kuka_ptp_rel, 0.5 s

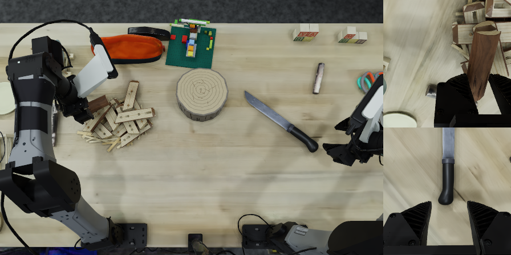R joints -40 99 88 -80 -28 -93, 295 -376 145, 28 38 -88, 80 -60 -1, 55. L joints 12 119 109 -82 0 76, 380 332 97, -5 -2 -100, -89 -45 5, 35. Camera 177 10 870, 19 0 -98, 1 -100 0

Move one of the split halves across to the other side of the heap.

R: GRIP(56.0)
L: PTP_REL {A1 -3.39, A2 -2.36, A3 -4.93, A4 -2.36, A5 -2.03, A6 9.96}
L: GRIP(0.0)
